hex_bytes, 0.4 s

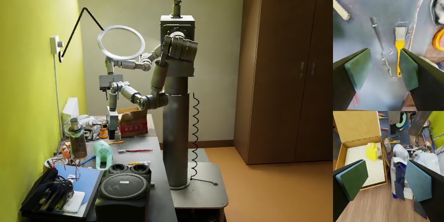R -339 686 2132, 13 72 -68, -98 0 -18, 59. L -310 816 1834, -10 100 -2, -26 -1 96, 41. Base. Camera 883, 0 34 94, 100 0 0

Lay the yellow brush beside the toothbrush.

8008008008008008004398BB9DB84C8238997E67CD800800800
